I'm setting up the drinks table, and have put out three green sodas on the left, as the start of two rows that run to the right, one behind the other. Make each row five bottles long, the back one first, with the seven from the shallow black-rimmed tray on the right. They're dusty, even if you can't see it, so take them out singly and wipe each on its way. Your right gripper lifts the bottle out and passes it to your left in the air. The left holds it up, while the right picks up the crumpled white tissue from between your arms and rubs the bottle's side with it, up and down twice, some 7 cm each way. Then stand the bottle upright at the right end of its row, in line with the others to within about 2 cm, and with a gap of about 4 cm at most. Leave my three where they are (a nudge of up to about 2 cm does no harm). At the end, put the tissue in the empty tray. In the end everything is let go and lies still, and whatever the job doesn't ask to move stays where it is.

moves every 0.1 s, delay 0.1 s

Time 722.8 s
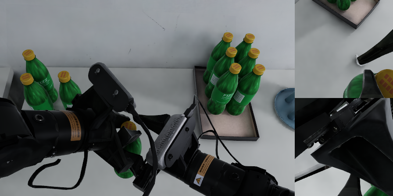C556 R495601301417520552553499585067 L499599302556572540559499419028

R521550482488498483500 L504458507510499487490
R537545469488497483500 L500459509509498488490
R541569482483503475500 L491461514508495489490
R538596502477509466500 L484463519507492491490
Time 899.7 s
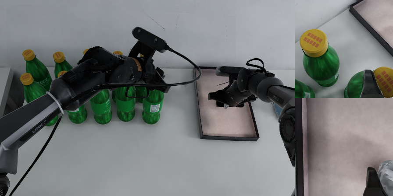C556 R573675365500595530600500498033 L513624354547572552577496436028

R500504501501500500520 L501505502501499499513
R500503500501500500511 L500505502500499499510
R500502500 L498521499496500503500
L496543496490500507500
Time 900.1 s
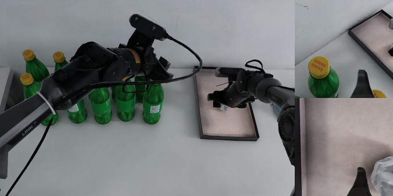C556 R573676365500595530600500498051 L515612356552561559576497436039

L496550496488500509500
R500501500501500500519 L496544495489500508515
R500499500500500500519 L496533495491500507515
R500485500500500500509 L491509490495500504507
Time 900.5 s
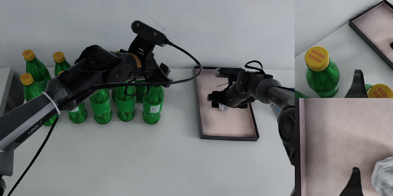C556 R573676365500595531600500498065 L514620356549567555577497436049

R500471499 L487491484497500503500
R500452483 L476477470498500504500
R500437468 L466467459499500505500
R499438452 L460464452501499502500
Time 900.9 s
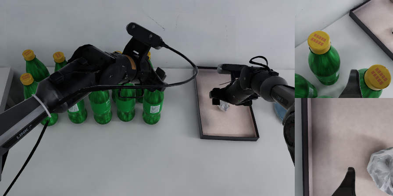C556 R573667363500595532600501498069 L509616350547570554577498436053

R499448441 L458465450504499498500
R499466449 L458476446506500496500
R500478460 L458484444507500494500
R500488477 L458493444508500493500
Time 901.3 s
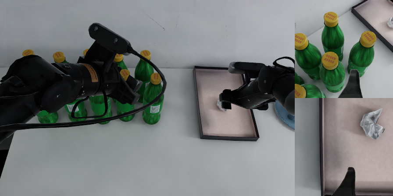C556 R573651348500594533600501499069 L494604333548566558577499437053

R500494488 L459499444509500492500
R500497494 L461508447509501492500
R500498495 L462514449509501492500
R500498495 L472515462507501494500
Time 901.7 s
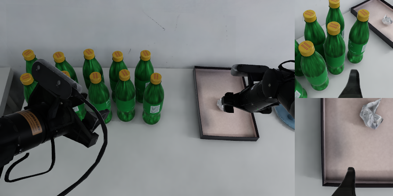C556 R573649345500595533600501499069 L477604313553554565578499437053

R500498496 L481512474506501496500
R500499497 L492506487504501498500
R500499498 L498503494
L501501498
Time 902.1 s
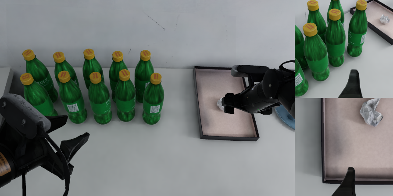C556 R573649344500595532600501499069 L472607306555549567577500437053

L502501498
L502502498
L502502499
hold
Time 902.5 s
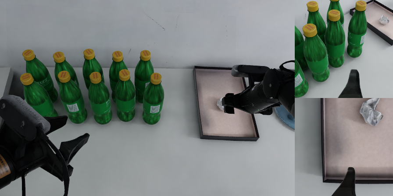C556 R573648343500595532600501498069 L472607306556549567577500436053

hold
hold
hold
hold
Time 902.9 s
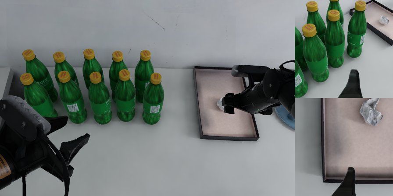C556 R573648343500595532600501498069 L472607306556549567577500436053

hold
hold
hold
hold
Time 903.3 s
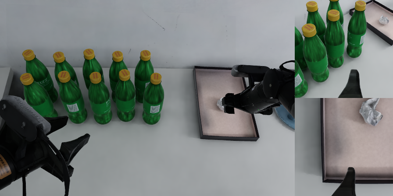C556 R573648343500595532600501498069 L472607306556549567577500436053

hold
hold
hold
hold
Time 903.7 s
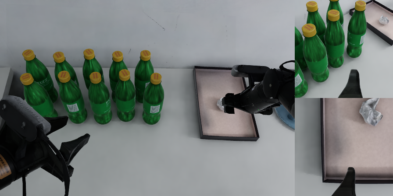C556 R573648343500595532600501498069 L472607306556549567577500436053

hold
hold
hold
hold
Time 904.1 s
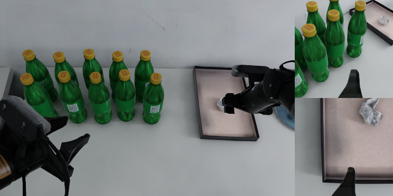C556 R573648343500595532600501498069 L472607306556549567577500436053

done
